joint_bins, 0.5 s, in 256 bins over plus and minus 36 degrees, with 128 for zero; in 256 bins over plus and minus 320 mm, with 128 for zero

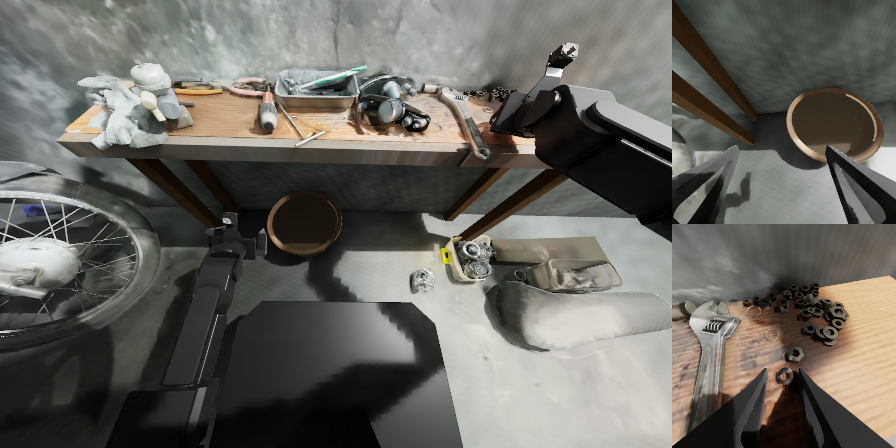R joints -56 57 61 -106 -67 -57 42, 654 -377 14, 80 -20 -57, -25 -97 -1, 35. L joints -16 -10 3 106 0 1 -32, 477 280 -233, 86 11 -51, 2 -98 -17, 99. Torso joints 260. Base. Camera 218 21 267, 50 -2 -87, 0 -100 3

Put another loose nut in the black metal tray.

128 127 128 131 128 128 126 17 128 128 128 128 128 128 128 252 128 128 128 128
